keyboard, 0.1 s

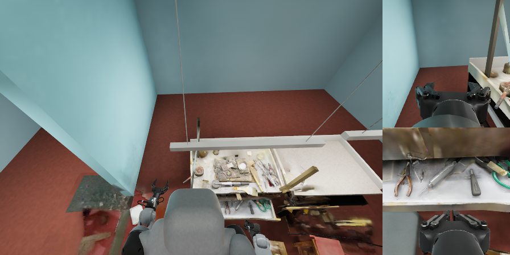R 429 1487 228, 0 84 54, 100 0 0, 9. L -263 1135 456, 14 26 96, 99 -1 -14, 89. Camera 1300, -2 75 66, 100 3 0

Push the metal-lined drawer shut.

R> w6
